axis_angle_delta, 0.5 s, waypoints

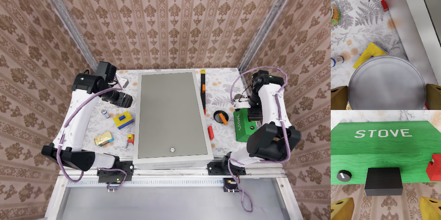R 253 -433 187, -3 -30 -95, 99 -13 1, 66. L 280 241 271, 34 -8 -94, -32 -95 -3, 76. Camera -108 3 845, 50 3 -87, 0 -100 -3

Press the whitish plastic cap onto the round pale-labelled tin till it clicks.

right position: 0.0 0.0 0.0; rotation: 0.49 0.85 -0.18 0.1; gripper: 6.6
left position: 13.2 12.7 -11.5; rotation: -0.09 -0.11 0.99 24.0; gripper: 6.6
